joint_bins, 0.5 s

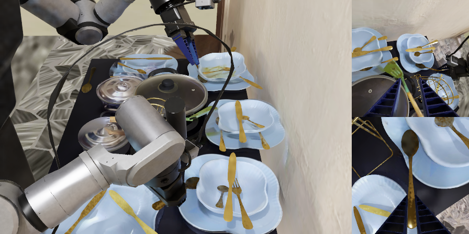R joints -39 -29 23 -92 -48 93 -99, 398 -119 56, 10 30 -95, 72 -68 -14, 15. L joints -38 33 12 -104 64 97 80, 475 166 268, 44 -58 -68, -37 -81 45, 37. Camera 416 -605 692, 1 78 -62, 100 -1 0

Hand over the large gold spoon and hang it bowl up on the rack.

126 118 136 118 117 128 140 0 128 128 128 128 128 128 128 88
